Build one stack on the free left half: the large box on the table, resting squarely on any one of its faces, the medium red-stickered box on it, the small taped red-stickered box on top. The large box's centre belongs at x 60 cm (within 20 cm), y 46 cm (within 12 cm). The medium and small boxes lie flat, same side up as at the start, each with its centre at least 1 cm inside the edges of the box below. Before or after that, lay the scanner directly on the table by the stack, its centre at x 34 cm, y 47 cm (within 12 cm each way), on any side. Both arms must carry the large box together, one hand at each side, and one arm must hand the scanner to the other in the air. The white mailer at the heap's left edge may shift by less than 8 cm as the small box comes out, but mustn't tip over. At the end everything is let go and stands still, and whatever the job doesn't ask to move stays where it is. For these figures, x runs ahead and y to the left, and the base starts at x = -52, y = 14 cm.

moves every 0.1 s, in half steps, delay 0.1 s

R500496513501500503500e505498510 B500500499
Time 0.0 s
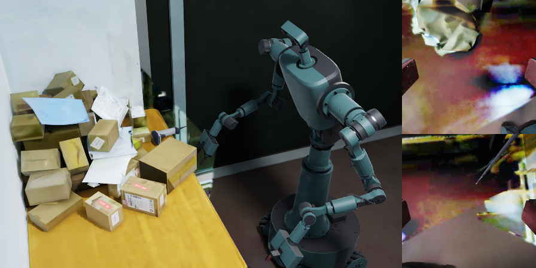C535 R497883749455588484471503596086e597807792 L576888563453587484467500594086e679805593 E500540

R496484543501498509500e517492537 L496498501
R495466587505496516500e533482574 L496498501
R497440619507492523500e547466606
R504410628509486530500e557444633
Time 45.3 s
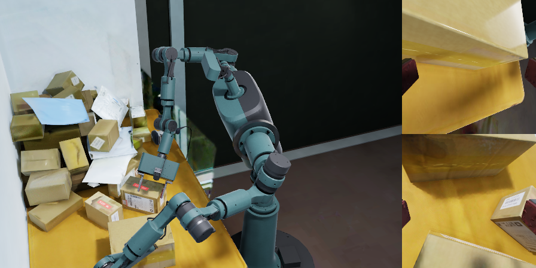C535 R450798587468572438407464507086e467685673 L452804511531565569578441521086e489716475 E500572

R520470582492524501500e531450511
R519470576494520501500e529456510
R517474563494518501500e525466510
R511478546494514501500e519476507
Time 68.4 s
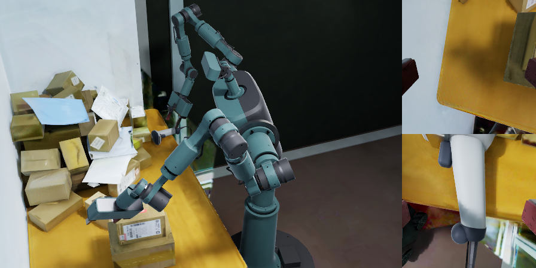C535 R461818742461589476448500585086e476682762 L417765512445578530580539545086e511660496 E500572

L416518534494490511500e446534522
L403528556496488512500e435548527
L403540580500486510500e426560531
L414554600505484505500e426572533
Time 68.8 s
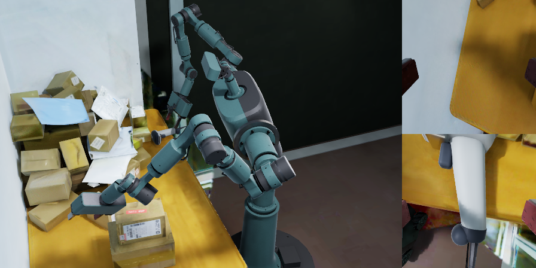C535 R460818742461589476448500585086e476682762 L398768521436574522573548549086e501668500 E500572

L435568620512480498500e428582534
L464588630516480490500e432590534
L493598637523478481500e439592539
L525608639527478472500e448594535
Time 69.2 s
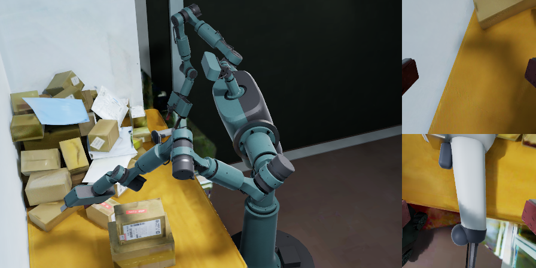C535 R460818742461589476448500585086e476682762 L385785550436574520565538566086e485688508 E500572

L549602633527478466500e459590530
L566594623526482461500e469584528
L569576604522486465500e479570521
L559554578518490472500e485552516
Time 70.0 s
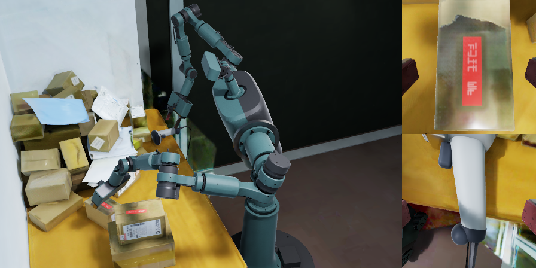C535 R460818742461589476448500585086e476682762 L402807582460587530559499581086e476709516 E500572

hold
hold
L499510506
L497520510
L497526508
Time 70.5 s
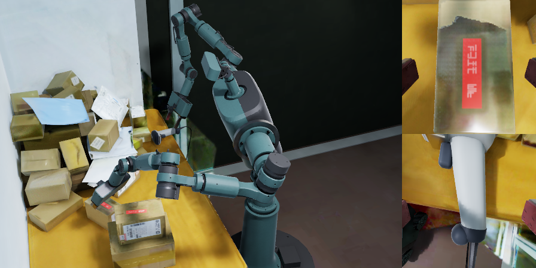C535 R460818742461589476448500585086e476682762 L401808583460586530558499581086e476710516 E500572

L499528506
L499528504
L498526502
L500526502
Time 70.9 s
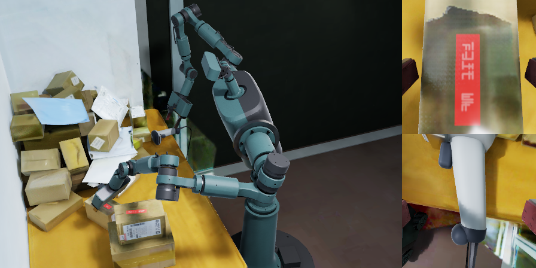C535 R460818742461589476448500585086e476682762 L401814584460586530559499581086e475714518 E500572

L500526502
L498526502
L500526502
L502518502
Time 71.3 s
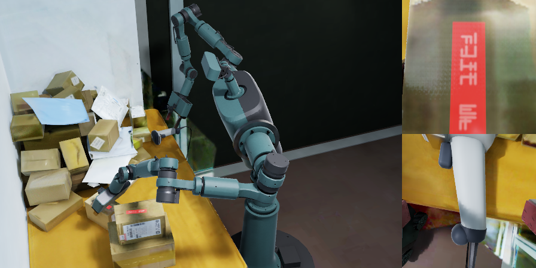C535 R460818742461589476448500585086e476682762 L401820584460586530558499581086e475718520 E500572

L500506500500500500493
L500500500500500500493
L500500500500500500487
L500502500500500500487
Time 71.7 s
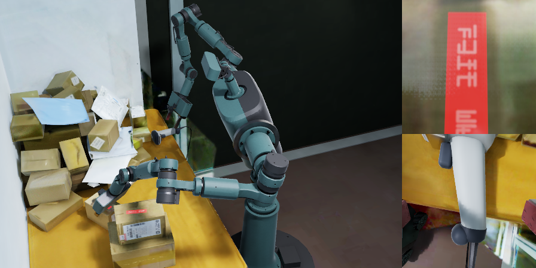C535 R460818742461589476448500585086e476682762 L401821584460586530558499581079e475719520 E500572

L500502500500500500487
L500500500500500500487
L500500500500500500487
L500500500500500500493
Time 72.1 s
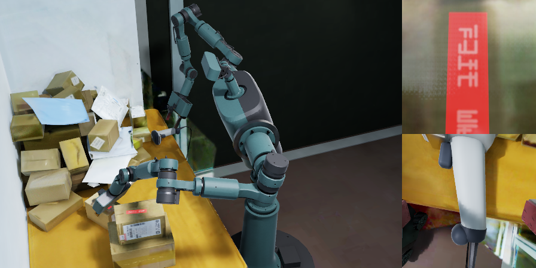C535 R460818742461589476448500585086e476682762 L400821584460586530558499581074e475719520 E500572

L500500500500500500493
L500490498500500500493
L501478496
L499474496
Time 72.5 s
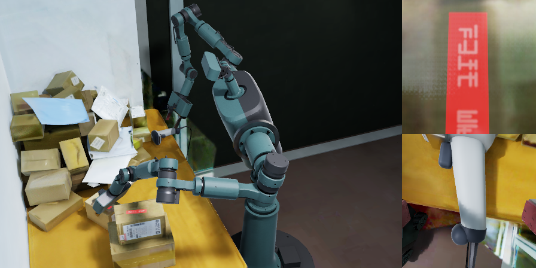C535 R460818742461589476448500585086e476682762 L401820584460587529559500581075e475718520 E500572

L496472497
L498472498
L499472496
L499472496
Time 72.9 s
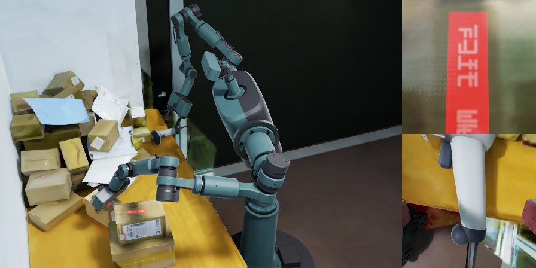C535 R460818742461589476448500585086e476682762 L401814583460587529558499581075e475715518 E500572

L499472496
L498484498
hold
hold
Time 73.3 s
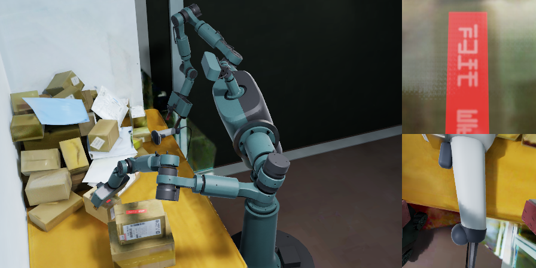C535 R460818742461589476448500585086e476682762 L401810583460587529558499581075e476712517 E500572

hold
L501486494500498498490e503490494
L501448480503486496490e510456487
L502400462505472497490e524416477
L512364449507464497490e539386471
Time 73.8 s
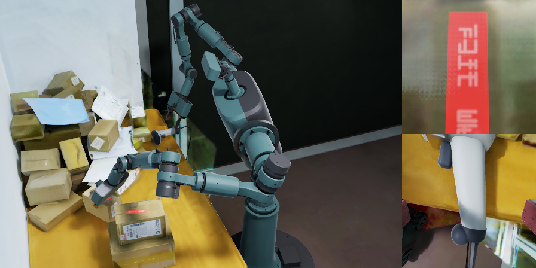C535 R460818742461589476448500585086e476682762 L402800579460587527549496587075e479702514 E500572

L527344441507460495490e557368468
L542336438509456495490e575368469
L555350444511456496490e585378470
L562374453509462497490e586400477
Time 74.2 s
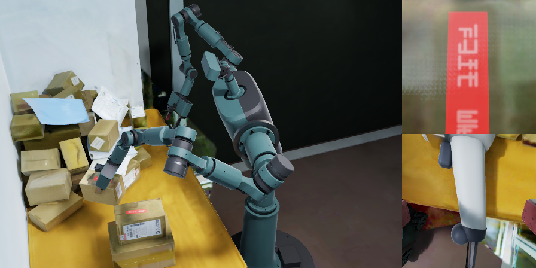C535 R461818742461589476448500585086e476682762 L411767566456588519519488598075e492678508 E500572

L556404464506470499490e573426483
L534440479504482501490e548458489
L513476492e519484497
L502496498
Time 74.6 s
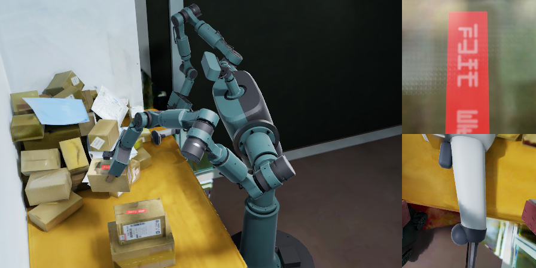C535 R460818742461589476448500585086e476682762 L419754561454588515504485599075e503666505 E500572

hold
hold
hold
L510502489496498499490e508492501
L535504467490488500490e531470509
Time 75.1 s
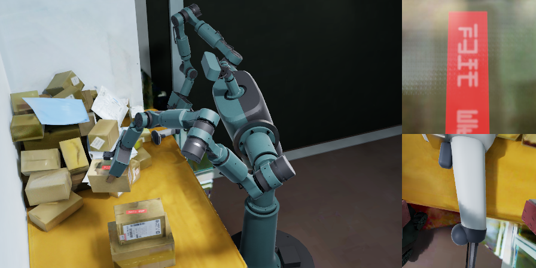C535 R460818742461589476448500585086e476682762 L419754561454588514503485599075e505664505 E500572

L566504437486478502490e560448515
L588504414483472504490e582438518
L594502409485470504490e588442521
L585502418487474504490e580454520
